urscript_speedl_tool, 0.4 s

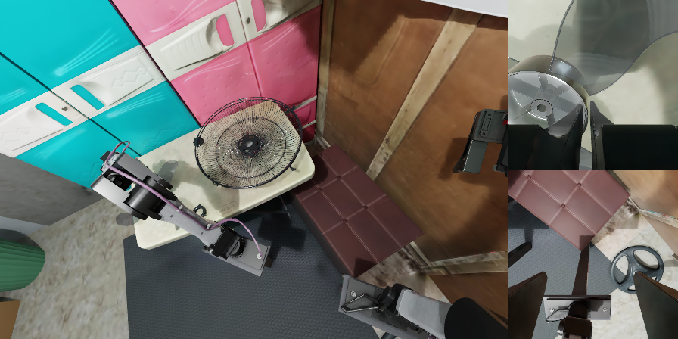R 348 414 173, 17 88 44, 93 0 -36, 87. L -539 673 317, -17 97 19, 68 -2 73, 6. Camera 730, -19 86 47, 98 22 0

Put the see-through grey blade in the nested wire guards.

speedl(in_tool([0.000, 0.000, 0.000, 0.00, 0.00, 0.00]), a=5) # right
rq_move(0) # right
speedl(in_tool([0.052, 0.026, -0.156, 0.00, 0.02, 0.02]), a=5) # left
rq_move(255) # left
